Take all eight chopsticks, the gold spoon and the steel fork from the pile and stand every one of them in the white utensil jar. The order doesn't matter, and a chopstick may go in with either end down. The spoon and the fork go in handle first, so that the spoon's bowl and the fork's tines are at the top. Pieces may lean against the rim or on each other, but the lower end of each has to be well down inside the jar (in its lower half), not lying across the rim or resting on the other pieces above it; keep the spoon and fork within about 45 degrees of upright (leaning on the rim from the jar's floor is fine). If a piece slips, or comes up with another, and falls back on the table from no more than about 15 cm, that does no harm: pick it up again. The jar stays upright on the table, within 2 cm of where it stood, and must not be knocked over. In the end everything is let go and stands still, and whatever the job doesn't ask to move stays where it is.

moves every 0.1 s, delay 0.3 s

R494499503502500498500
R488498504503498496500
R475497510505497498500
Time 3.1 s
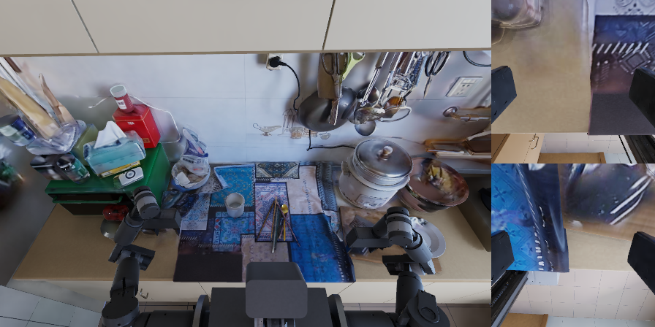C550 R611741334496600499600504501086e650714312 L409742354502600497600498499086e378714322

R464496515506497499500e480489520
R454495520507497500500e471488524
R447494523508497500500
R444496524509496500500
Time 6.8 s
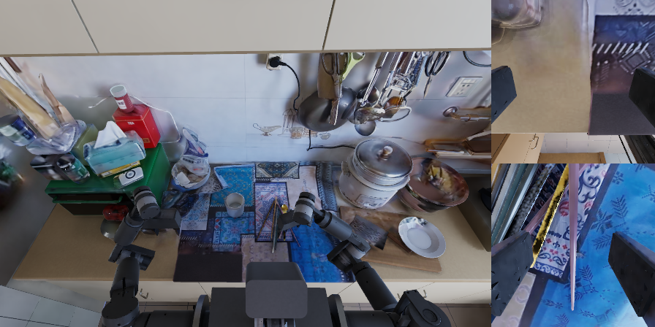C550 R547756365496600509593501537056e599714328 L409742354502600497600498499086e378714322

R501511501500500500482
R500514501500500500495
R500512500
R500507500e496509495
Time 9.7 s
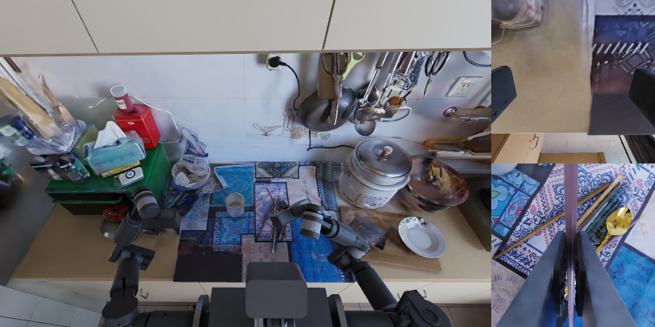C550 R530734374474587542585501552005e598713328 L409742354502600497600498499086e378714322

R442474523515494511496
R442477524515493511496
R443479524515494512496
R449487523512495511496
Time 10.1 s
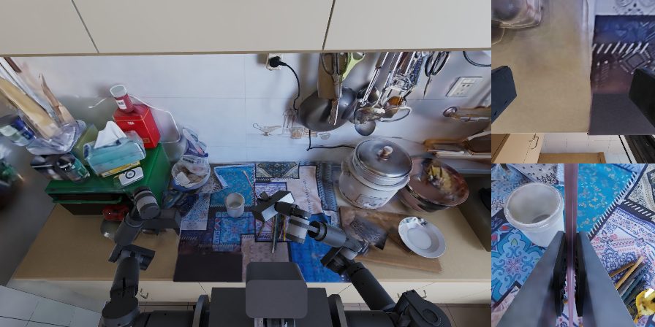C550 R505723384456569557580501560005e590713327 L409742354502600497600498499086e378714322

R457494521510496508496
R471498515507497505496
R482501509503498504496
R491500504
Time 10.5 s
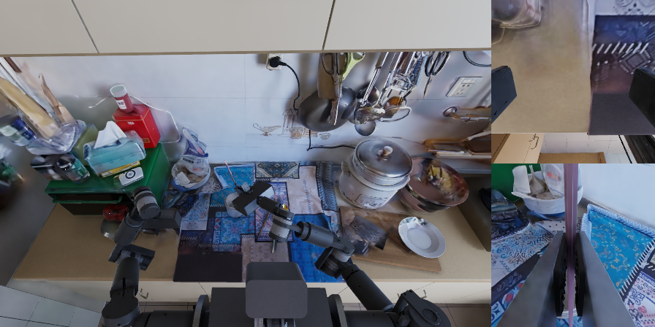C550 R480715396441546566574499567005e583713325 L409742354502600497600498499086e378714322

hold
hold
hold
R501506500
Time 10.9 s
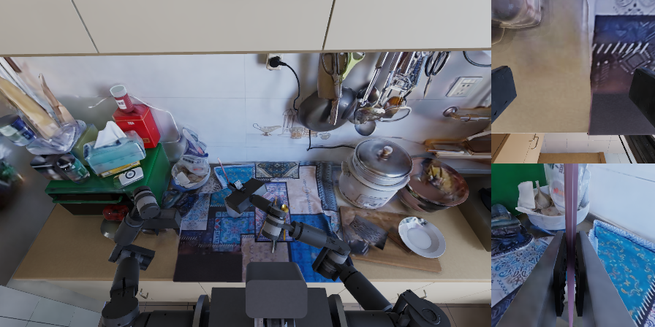C550 R476715399438542566573500568005e580713324 L409742354502600497600498499086e378714322

R501512499
R501522498
R502531498
R502534498
R502535498e510512496
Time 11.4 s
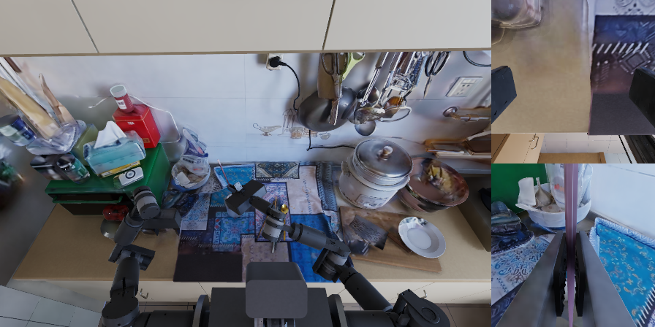C550 R476719398438542566573500569005e581715323 L409742354502600497600498499086e378714322

R502525498e509505500
R502517500
R501508500500500500516
R500502500500500500516
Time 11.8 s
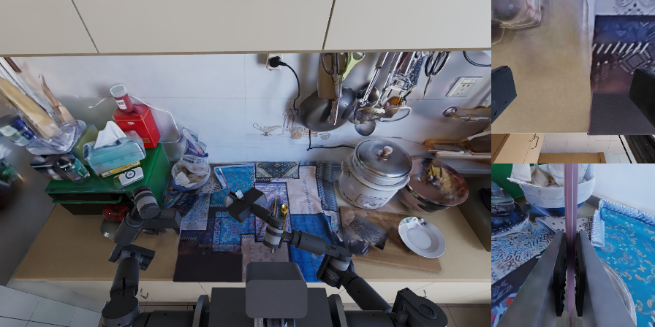C550 R476733397438542566573500569005e583721320 L409742354502600497600498499086e378714322

R500500500500500500506
hold
hold
hold
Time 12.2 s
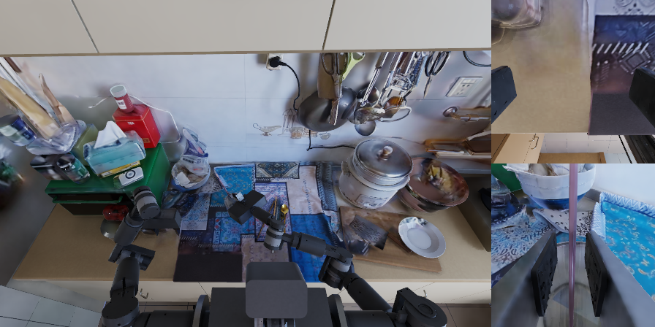C550 R477736397438542566573500569019e585723320 L409742354502600497600498499086e378714322

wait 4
R505499496499501499500
R509497492498501498500
R517494482496503496507
R526493474494505494507
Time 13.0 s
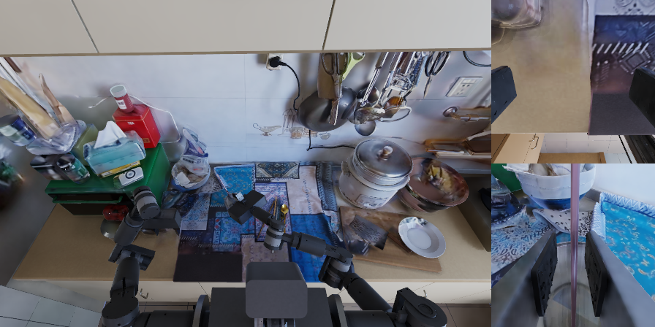C550 R477736396438542566573500568019e585723320 L409742354502600497600498499086e378714322

R535497466490509491509e503492506
R541502462486514489507e494489505
R538507464486517490508
R534512465485519491506
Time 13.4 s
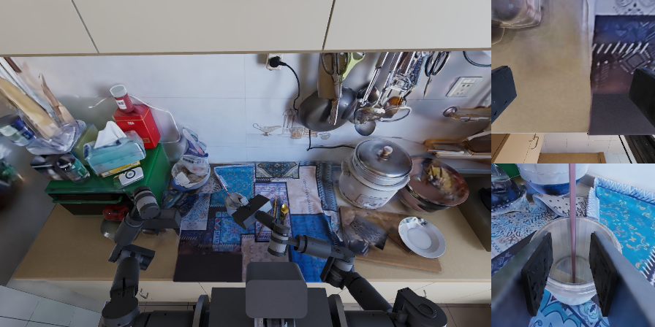C550 R486734387446552566577500564028e586723321 L409742354502600497600498499086e378714322

R533515467485519492507
R531515468485519494505
R532515467483519495506
R533514468483519495505
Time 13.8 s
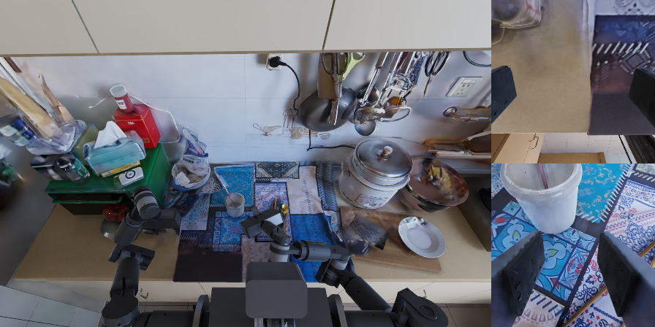C550 R504739370476575561593500537042e580718321 L409742354502600497600498499086e378714322

R530515467483518497506
R527515466482517498505
R517514462480516499500
R508514460479515500500
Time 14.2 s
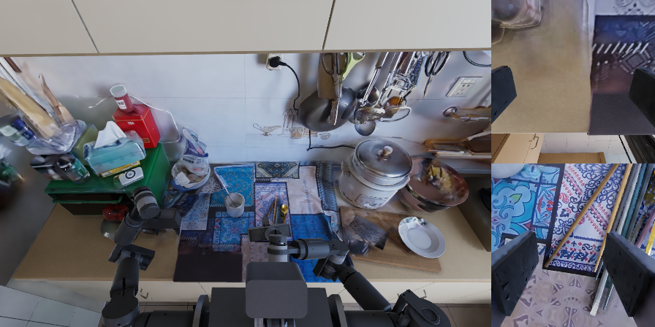C550 R516745357494588546599501511049e578712324 L409742354502600497600498499086e378714322

R500512464482511501500
R494510467484508502500
R495510481490505502500
R498511492496502501500
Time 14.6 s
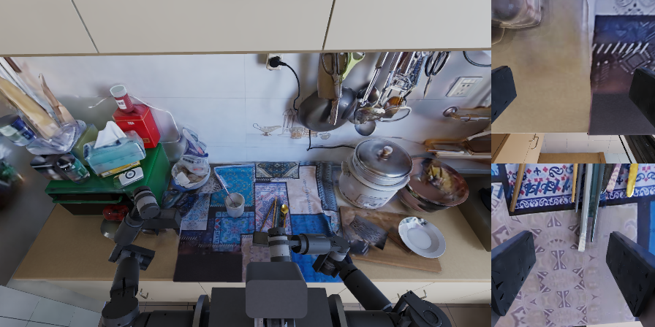C550 R522751341502598519599500487052e578709325 L409742354502600497600498499086e378714322

R499506498
hold
hold
hold
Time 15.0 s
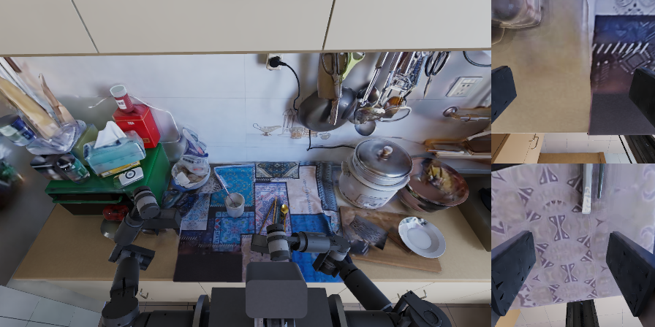C550 R520755334500600506598501481052e579708325 L409742354502600497600498499086e378714322

hold
R501505501500500500469
R501511502500500500469
R501513501500500500490
R501514501
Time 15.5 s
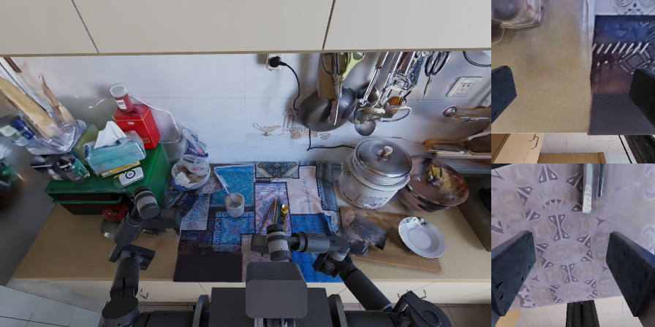C550 R520755334500600506598501480042e579709325 L409742354502600497600498499086e378714322

R501512501e500512494
R500509500e498511494
R500505500
hold
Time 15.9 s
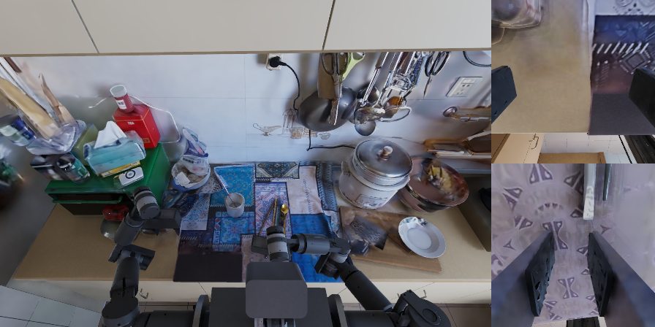C550 R520761335501600507598501480023e580712324 L409742354502600497600498499086e378714322

R501500503
R501500506
R502500514501499500500
R504500520502500499500
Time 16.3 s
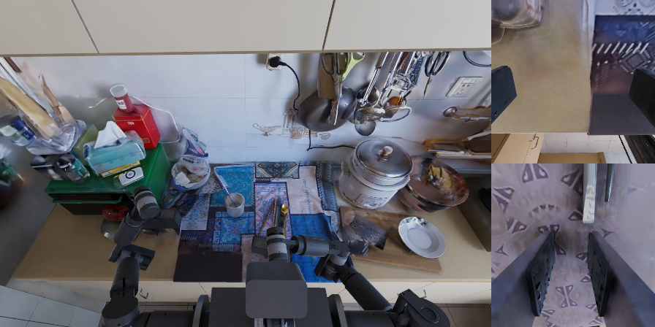C550 R521762335501600507598501480023e580714323 L409742354502600497600498499086e378714322

R505499525503501499500
R505499526
R505499527502500500500
R505500526503500500500e500499501
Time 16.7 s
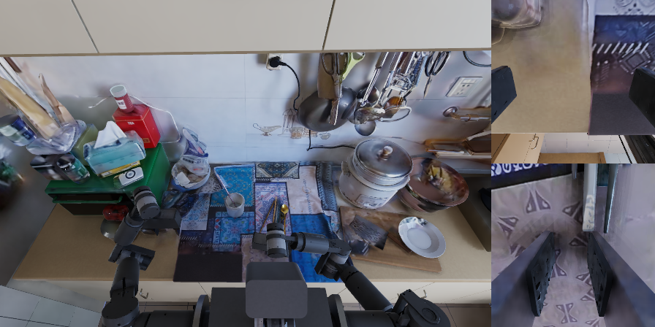C550 R522763341501600508598500481023e581713324 L409742354502600497600498499086e378714322

R505500527e499499500
R504499527502500499500
R504499526503500499500
R505499527
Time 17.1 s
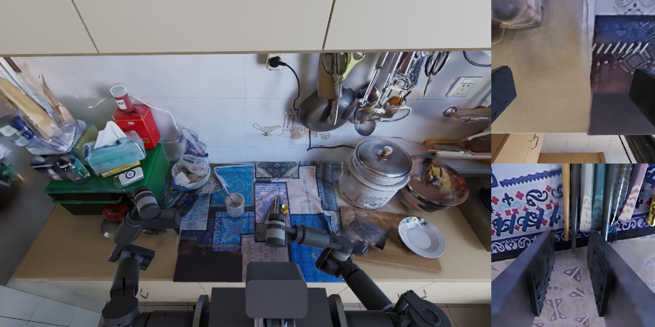C550 R524763353502599512598500481023e582710326 L409742354502600497600498499086e378714322

R505499527502500500500
R504499526503500500500
R504499524
R505499523502500499500
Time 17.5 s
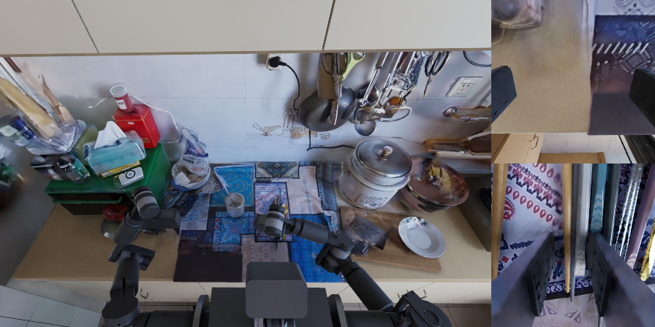C550 R526763364502599514598500481023e582708327 L409742354502600497600498499086e378714322

R503500516
R501500509
R500500504
hold
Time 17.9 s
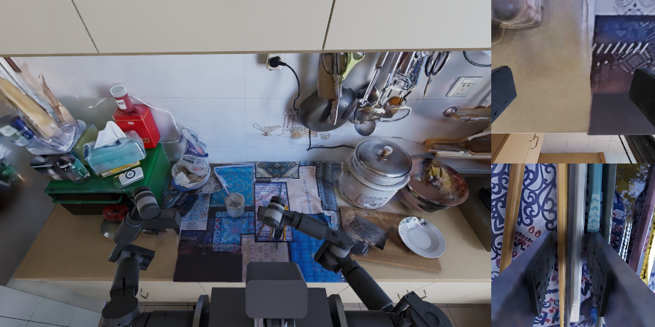C550 R529763374504598518598500481023e581706327 L409742354502600497600498499086e378714322

R499501497
R499502495
R499502495499500501500
R499502494498500501500
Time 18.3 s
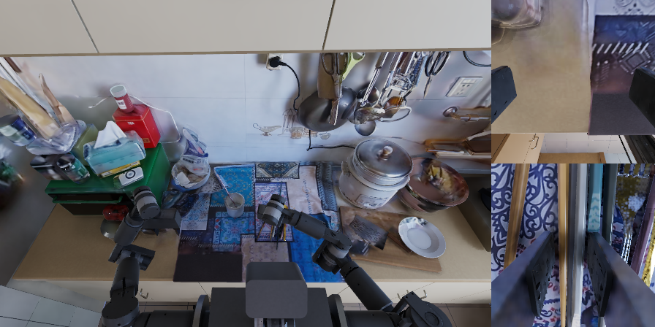C550 R529763376504598518598500481023e580706327 L409742354502600497600498499086e378714322

R500502496
hold
hold
hold
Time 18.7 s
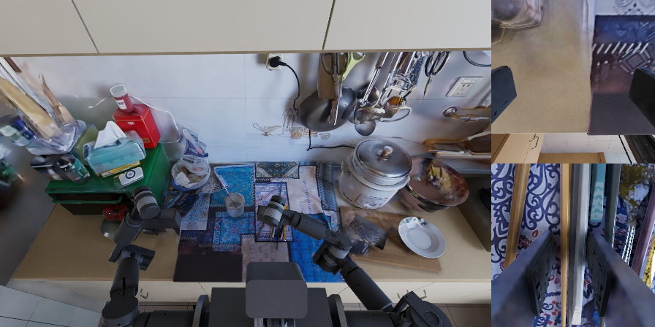C550 R528763374503598517598500481023e580707327 L409742354502600497600498499086e378714322

hold
R500500500500500500477
R500500500500500500477
R500500500500500500486
R500500500500500500486
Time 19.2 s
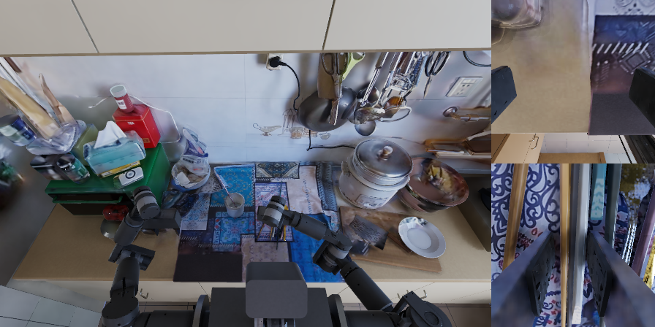C550 R528763374503598517598500481019e580707327 L409742354502600497600498499086e378714322

R500500500500500500486
hold
hold
hold
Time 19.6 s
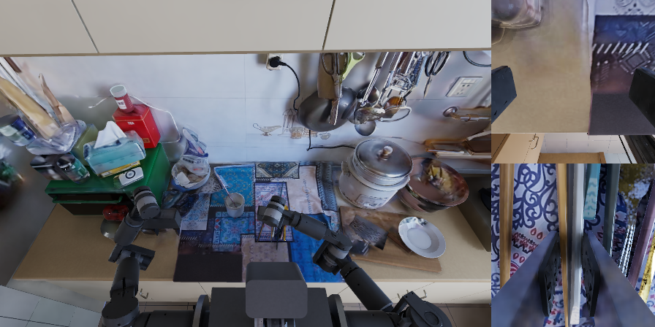C550 R528763374503598517598500481014e580707327 L409742354502600497600498499086e378714322

hold
R500500500500500500514
R500500500500500500507
hold
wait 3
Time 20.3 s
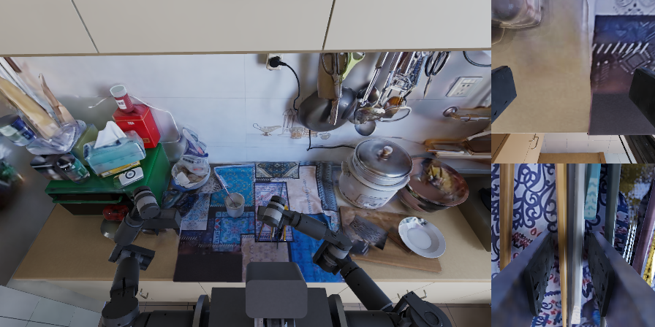C550 R528763374503598517598500481022e580707327 L409742354502600497600498499086e378714322

hold
R500494500
R500487500
R500479498502498499500
R499474496504497499500
R497476486507493499518
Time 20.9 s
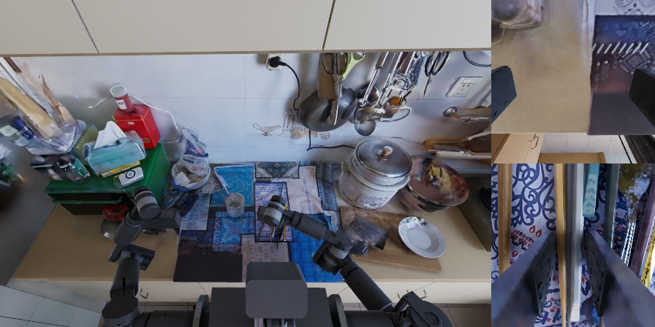C550 R528762373503599516598500481022e580707327 L409742354502600497600498499086e378714322

R497480477509489499518
R495491469501495500511
R494500465492502500506
R493506466487505501500
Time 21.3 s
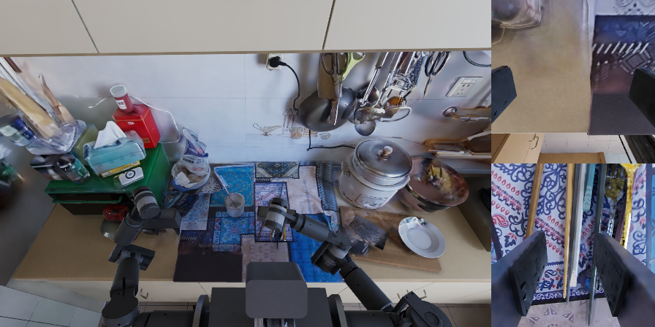C550 R527751369502597525599501489037e580707327 L409742354502600497600498499086e378714322

R493509469485506502500
R495510482491504501500
R498510493497502500500
R500506497
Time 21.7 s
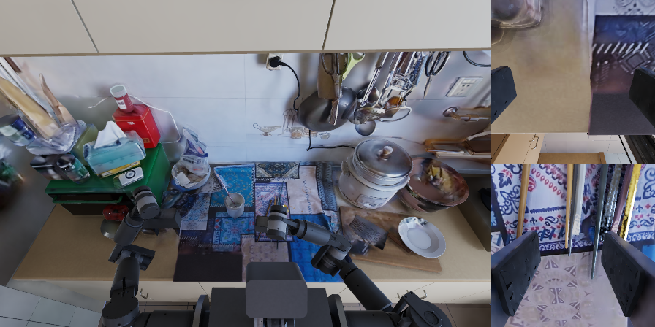C550 R524752355501599512599501486045e579708326 L409742354502600497600498499086e378714322

hold
hold
hold
R499506501500500500468
